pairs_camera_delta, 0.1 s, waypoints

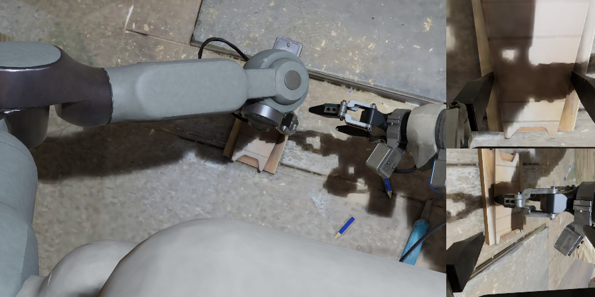R 169 -49 1090, -77 -11 63, -58 -28 -76, 96. L 73 -46 1204, 0 16 99, 94 34 -6, 72. Camera 1204, 0 -16 -99

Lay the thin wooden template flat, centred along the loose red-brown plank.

R: position x=+0 y=+0 z=+0 rotation rx=+0.3 ry=+0.0 rz=+0.0 grip=+1 | L: position x=+0 y=-2 z=+2 rotation rx=+0.0 ry=+0.0 rz=+0.1 grip=-7
